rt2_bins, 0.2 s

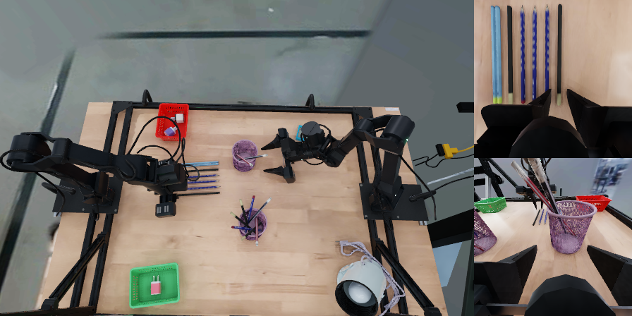R 136 -82 55, -8 93 -36, 100 8 -3, 79. L 17 222 23, 3 -30 -95, -100 -9 0, 24. Camera -292 24 1036, 40 -1 -92, 2 -100 2

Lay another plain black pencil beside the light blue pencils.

0 114 121 130 127 127 129 0 128 128 128 128 128 128 175
